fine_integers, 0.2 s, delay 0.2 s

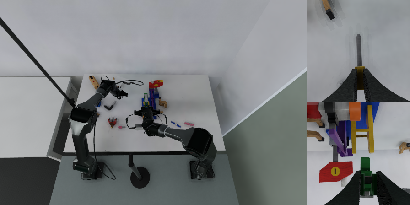R 331 -3 143, 81 10 -57, -8 100 6, 22. L 461 185 68, 31 -6 -95, -30 -95 -3, 11. Camera -120 -36 980, 50 -1 -87, 0 -100 1
33099,-300,14294,-532,21809,1080,2191,46113,18451,6787,30485,-4826,4963,1110

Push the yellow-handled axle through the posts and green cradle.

33098,-385,14321,-551,21808,982,0,45575,16264,8308,28027,-9212,5189,0
